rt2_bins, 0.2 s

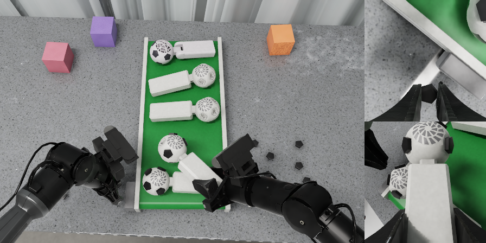R 201 -38 143, 35 66 -66, 65 -68 -34, 44. L 212 170 63, 9 -21 -97, -77 -64 7, 18. Camera -1 0 850, 42 2 -91, 3 -100 -1

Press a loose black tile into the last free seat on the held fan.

0 129 125 126 128 109 141 255 131 119 137 110 135 149 223
